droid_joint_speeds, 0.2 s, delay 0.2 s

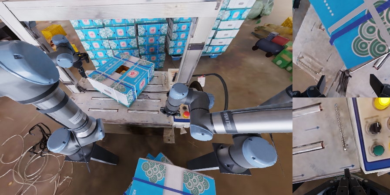R joints -10 -89 -130 -48 85 90, 229 -104 91, 10 2 -99, -19 -98 -4, 0. L joints -64 -93 -112 -54 91 83, 531 589 192, 17 10 -98, -82 -53 -19, 88. Camera -115 3 757, 59 7 -80, 7 -100 -4

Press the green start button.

[-0.06, 0.04, -0.06, 0.00, 0.00, -0.06, 1.00, 0.00, 0.00, 0.00, 0.00, 0.00, 0.00, 0.00]
